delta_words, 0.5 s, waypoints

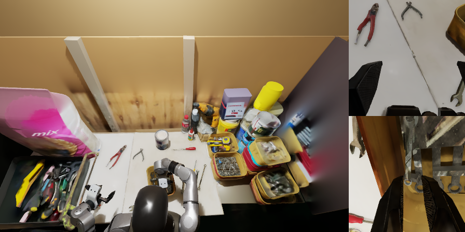R -28 965 322, 21 98 1, -97 21 -9, 18. L -345 864 221, 30 59 75, 94 -4 -34, 82. Camera 1051, 2 75 66, 100 -2 0

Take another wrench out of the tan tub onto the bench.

R right 16 down 57 cw 1 tipright 1 open 1 L right 0 tipaway 0
